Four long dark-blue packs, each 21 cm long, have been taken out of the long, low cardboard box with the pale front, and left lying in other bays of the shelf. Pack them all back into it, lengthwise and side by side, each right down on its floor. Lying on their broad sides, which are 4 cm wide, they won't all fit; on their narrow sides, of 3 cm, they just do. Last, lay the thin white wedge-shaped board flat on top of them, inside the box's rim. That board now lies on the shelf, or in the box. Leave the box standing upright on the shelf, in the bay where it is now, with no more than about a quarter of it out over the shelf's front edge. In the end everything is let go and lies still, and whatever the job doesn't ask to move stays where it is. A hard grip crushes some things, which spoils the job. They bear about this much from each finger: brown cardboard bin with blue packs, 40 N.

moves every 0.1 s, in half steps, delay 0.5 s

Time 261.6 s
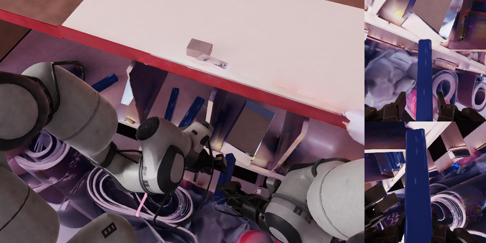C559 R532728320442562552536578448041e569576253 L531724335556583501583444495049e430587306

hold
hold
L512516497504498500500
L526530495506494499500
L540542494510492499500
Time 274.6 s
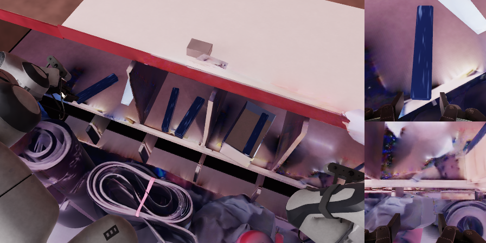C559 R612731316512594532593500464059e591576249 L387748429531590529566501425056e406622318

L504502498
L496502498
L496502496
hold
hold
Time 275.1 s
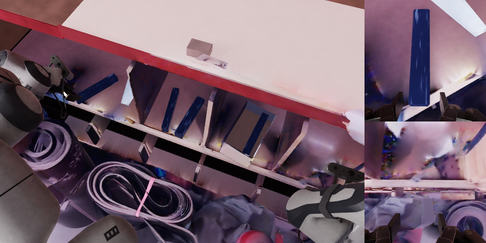C559 R612731316512594532593500464059e591576249 L390748429533590527564500423056e406623319

hold
hold
L507518509
L512538521
L515552529500498502500
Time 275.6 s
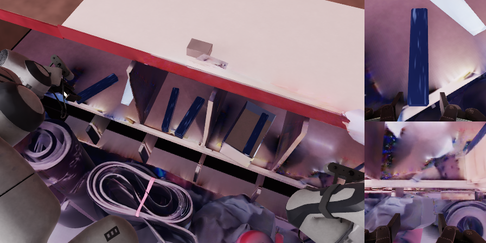C559 R612731316512594532593501464059e591576249 L390749429533591526563500422056e407624319

L516562535
L511556533
L505546530
L500500500500500500500
L500500500
L498492498
L498492498
L498492498
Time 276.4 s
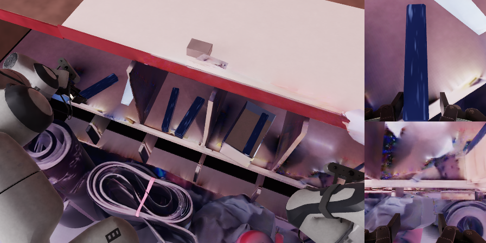C559 R612731316512594532593501464059e591576249 L393756432533591526562500421056e408630322

L496492500498498502500
L496494502495496507500
L494494505493494509500
L497496506491490511500
L497496508491490511500
L497496508491488511500
L497502506493490509500
L499508506495492507500
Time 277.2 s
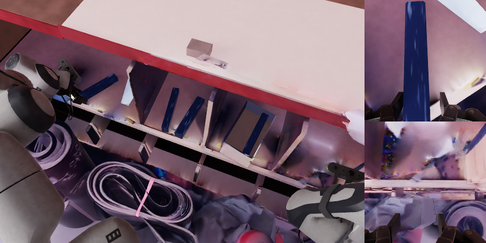C559 R612731316512594532593501464059e591576249 L393758432532592525561500421056e409631323

L498506504496492502500
L496506502498492502500
L494504503498492500500
L494504503498494500500
L496504502498494500460
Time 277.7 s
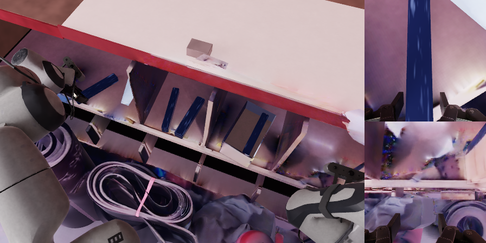C559 R612731316512594532593501464059e591576249 L393759433526594521563500422056e412631325

L496504504500494500460
L498504504500494500460
L498502502500496500460
L500502502500498500461
L500502502500498502461
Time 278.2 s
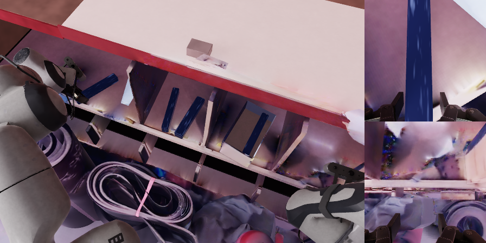C559 R612731316512594532593501464059e591576249 L393759433525594521564500423056e413631326

L505470493500498500461
L511438487500496500490
L539412454495480494490
L568390419489466489490
L596384377481452492490
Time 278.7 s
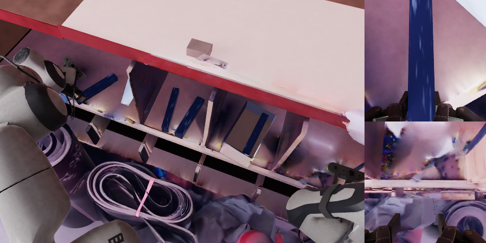C559 R612731316512594532593501464059e591576249 L393759434525595521565500424039e413630326

L611386350476446497490
L613394327472442505490
L605402314471442511490
L597410307473442515490
L590416306473444515490
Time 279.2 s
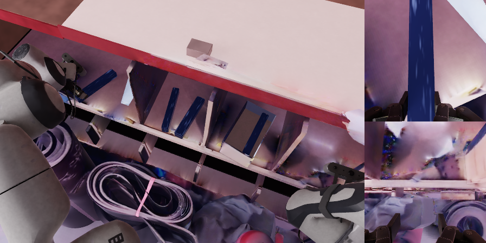C559 R612731316512594532593501464059e591576249 L398750430524595521575495434039e417620323

L586428304473448513490
L582440304473452513490
L584452306473456507490
L588462306472458501490
L597468313475462493490
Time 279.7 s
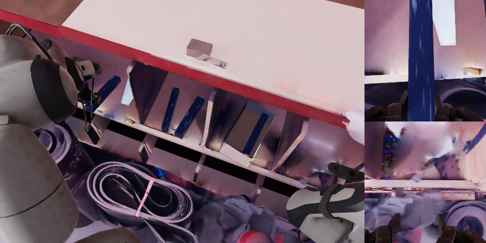C559 R612731316512594532593501464059e591576249 L417737405513599508594491467039e433595314

L602470319476466486490
R453494509505504510490 L613470329479470476490
R405488518508508519490 L628468340482470466490
R364482524509510529491 L642470355488476457490
R347480518508512535500 L649472364491480451490
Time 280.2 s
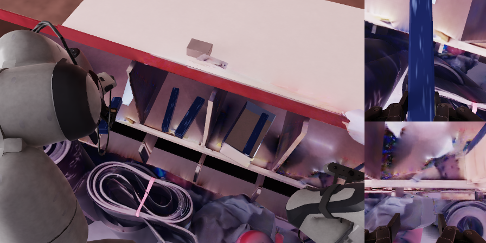C559 R612731316512594532593501464059e591576249 L434732376508599493600492497039e446581302

R349480516504512538500 L656478377494488446490
R355480515502514540500 L657482387498492444490
R356480523500514540500 L661488401502496445490
R348482532501514544500 L661492409504500445490
R339482539501512544500 L664490419507502449490
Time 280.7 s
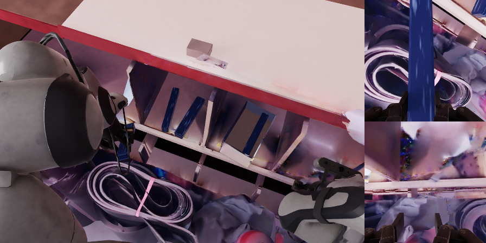C559 R592729322499594535590516459050e591575247 L459731350531593482594472518039e451575292

R334482547501512546500 L665492425507506453490
R341480555503512544500 L664494431506508459490
R347480558502512540500 L662496435506510463490
R369482554502512534500 L645490445507510469490
R388482548503512528500 L628484455509508475490
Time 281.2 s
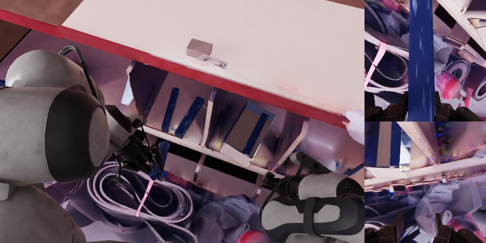C559 R568726323484593534582532452050e594576245 L487730336558579481581446521039e454574290

R428484540504510520500 L603478469510506481490
R459488530505510514500 L584474477510504485490
R480490524505508510500 L553478486509502489490
R490490523505508508500 L527484493509498491490
R490490521505508508500 L508488497507496493490
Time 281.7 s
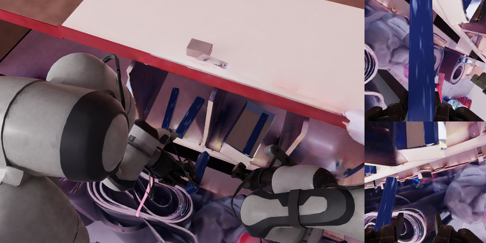C559 R544724329467589533573546449050e598580251 L517730324571566476570430516039e459576294

R490490521505508508500 L500490498507494493490
R488492517505506506500 L500490498507496493490
R487494511505502506500 L500490498507496493490
R491496507 L498490496507496493490
R494498503 L495492494506498495490
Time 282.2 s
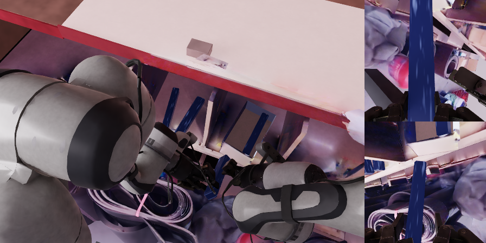C559 R540724330465588533571548448050e599582254 L527728322573563474568427513039e463576294

L493492493
L494492497
R504500500 L494490501
R504500500 L496490502
R504500500 L498492502
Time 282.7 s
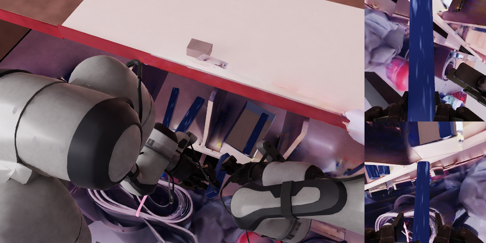C559 R538723333463586536567551446050e601583255 L528728322575562476565425512039e463576294

R504500500
R504500500
R504500500
R504500500 L502504498
R504500500 L502504498
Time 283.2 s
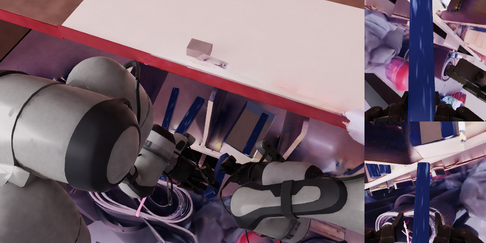C559 R538723333463586536568551447050e601584256 L527727322575562477565425511039e462576293

R504500500 L502504498
R504500500 L502504500
R504500500 L502504500
R504500500 L502504500
R504500500 L502504500
R494516505500502500500 L502504500
R485530510498504500500 L502504500
R475544515498504502500 L502504500
R462552518498504504500 L502504500
R460552518499502506500 L502504500
R464552518499502506500
R475540513499500506500
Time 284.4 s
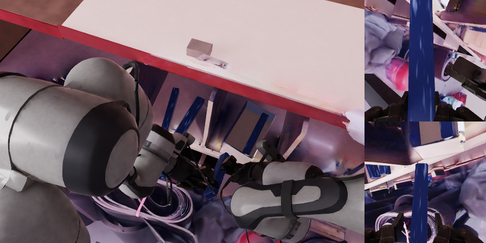C559 R539724333464586537567551446050e601585257 L527726321575562477565425511039e462575292

R483528510
R488520505 L502500504
R490514503 L502500504
R490512501498500502460 L502500504
R490512499498500502460 L502500504
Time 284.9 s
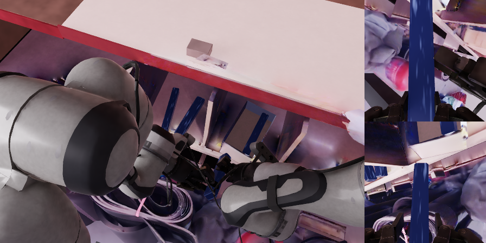C559 R535730336465586537566551445050e599589264 L527726321575562477565425511039e462575292

R490512499498500502460 L500500504
R492510499500500502466
R492506499500500502471 L498502502
R494504499500500502471 L498504500
R496502498500500500471 L498502500500500498521
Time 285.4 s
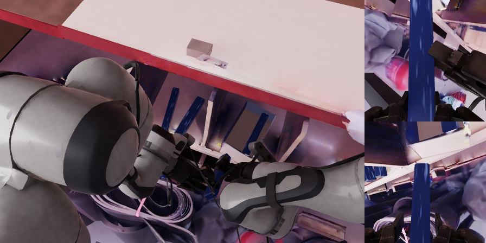C559 R534731336464586537566551445034e600591267 L527726321575562477565425511039e462576293

L500500500500500498521
L500498502500500498521
R498496502 L500496502502500498517
R502494504 L457468514502500502500
R507494505 L416438525504502504500
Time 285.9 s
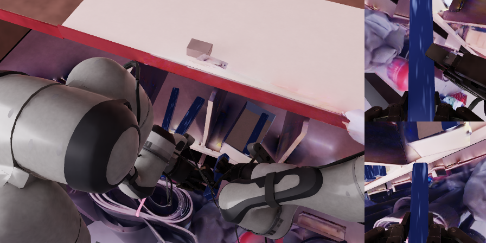C559 R534733336463585537565552445029e600593268 L526728321575562477566426512039e462576293

R506496503 L398442543514508523500
R506496501 L391450556524512542500
R524476503494488484490 L409472568532514555500
R541456508489474471490 L426488578537514565500
R565436523489472457490 L444510596541514564500
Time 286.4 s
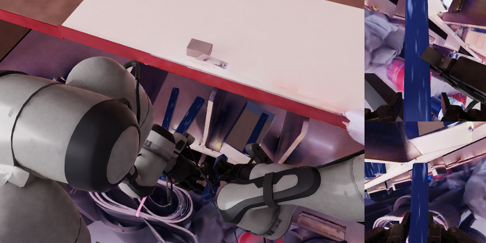C559 R533733336463585537566552445029e600593269 L525726323575562477566425511060e462575291

R585414539494476446490 L460524617543514564500
R579414546501486448490 L472546638546516558500
R559420544504494457490 L480568653548518551500
R538440540503500468490 L482594657551524543500
R532466537501502474490 L480616655550528537500
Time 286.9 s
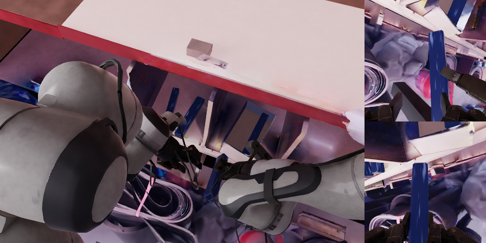C559 R535732338465589530573546449029e593589265 L509722339551585487585448496060e461571283

R536492540500504476490 L477624647551532527500
R539504548500506476490 L474620639550536519500
R537518567501506472490 L476598617541536510500
R533532583503506468490 L476576601532532503500
R531562609504506461490 L483544570522524498500
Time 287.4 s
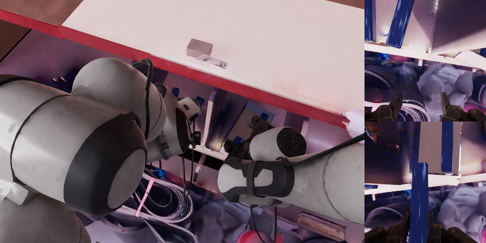C559 R546720349488594532585527455029e570577255 L504730366521597515595483474060e466578294

R532586629508504457490 L491516545514516499500
R535602627510506459490 L500498522508512499500
R540610618512506463490 L509488511506512501500
R542600596511506469490 L511486505506512501500
R544584578512506477490 L506488503504510502500
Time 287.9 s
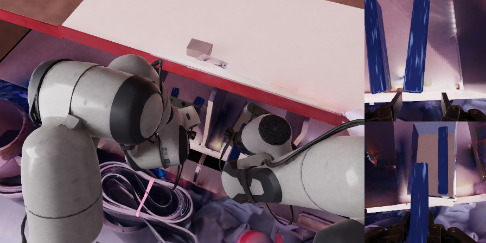C559 R550719361503593537587515453029e558581259 L500749385517592535591499458060e467595317

R541554550508504483490 L500490502504508502500
R537528530505504489490 L496494498
R533508513501504494490 L492494499
R528498503500504496490 L491498495
R528496499500504496490 L491498495
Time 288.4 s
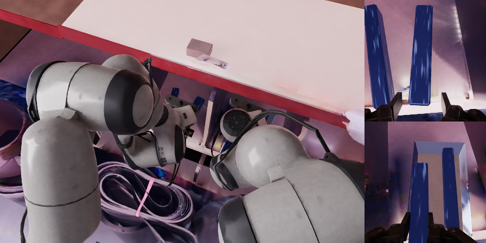C559 R552736379521588542587502451029e539597271 L501749388519591537589499455060e463599321

R528498497500504496490 L493498493
R526500495500504496490 L497498492
R517504492 L499496494
R509506491 L502496498
R505508489
